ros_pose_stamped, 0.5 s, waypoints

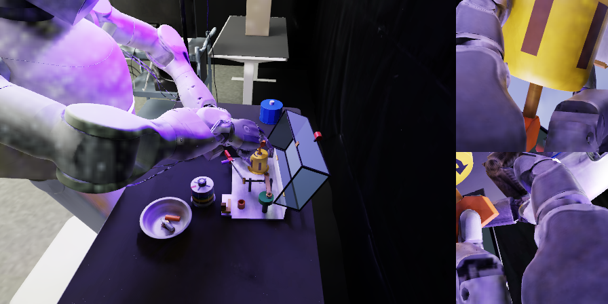R 486 145 120, 5 53 -85, -100 8 -1, 40, tips -52 -67 196, -49 -121 201, -27 -77 97, -7 -80 92, 12 -87 82. L 524 160 46, 48 -56 -67, 87 38 31, 61, tips -54 58 191, -54 136 198, -27 81 97, -7 82 90, 12 88 79. Camera 516 -567 653, -10 77 -63, 99 13 0
right_pose: {position: {x: 0.4856, y: 0.1452, z: 0.1197}, orientation: {x: -0.654, y: 0.704, z: 0.182, w: 0.207}}
right_gripper: {position: 0.0402}
right_thumb: {thumb_x: -0.0516, thumb_y: -0.0674, thumb_z: 0.1961}
right_index: {index_x: -0.0490, index_y: -0.1212, index_z: 0.2012}
right_middle: {middle_x: -0.0275, middle_y: -0.0774, middle_z: 0.0974}
right_ring: {ring_x: -0.0073, ring_y: -0.0799, ring_z: 0.0923}
right_little: {little_x: 0.0119, little_y: -0.0868, little_z: 0.0819}
left_pose: {position: {x: 0.5236, y: 0.1605, z: 0.0457}, orientation: {x: 0.552, y: 0.729, z: -0.086, w: 0.396}}
left_gripper: {position: 0.0615}
left_thumb: {thumb_x: -0.0538, thumb_y: 0.0577, thumb_z: 0.1913}
left_index: {index_x: -0.0539, index_y: 0.1355, index_z: 0.1979}
left_middle: {middle_x: -0.0266, middle_y: 0.0809, middle_z: 0.0965}
left_ring: {ring_x: -0.0071, ring_y: 0.0821, ring_z: 0.0896}
left_little: {little_x: 0.0121, little_y: 0.0883, little_z: 0.0791}

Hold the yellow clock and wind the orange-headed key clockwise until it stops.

right_pose: {position: {x: 0.4848, y: 0.1511, z: 0.1197}, orientation: {x: -0.656, y: 0.702, z: 0.184, w: 0.206}}
right_gripper: {position: 0.0418}
right_thumb: {thumb_x: -0.0515, thumb_y: -0.0676, thumb_z: 0.1961}
left_pose: {position: {x: 0.5246, y: 0.1594, z: 0.0460}, orientation: {x: 0.553, y: 0.728, z: -0.086, w: 0.396}}
left_gripper: {position: 0.0461}
left_index: {index_x: -0.0539, index_y: 0.1354, index_z: 0.1979}
